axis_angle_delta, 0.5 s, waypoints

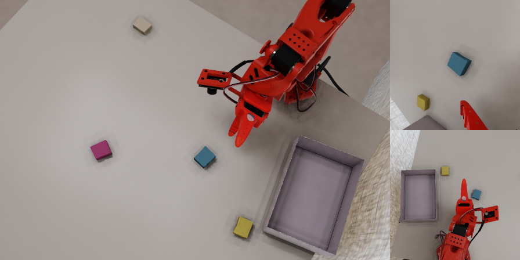R 157 0 75, 63 -2 -77, -74 -30 -60, 112. Camera 358 96 766, -23 -20 -95, -66 75 0

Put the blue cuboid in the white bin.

position: 2.4 -1.5 -0.4; rotation: -0.45 0.49 0.75 42.7; gripper: 4.8
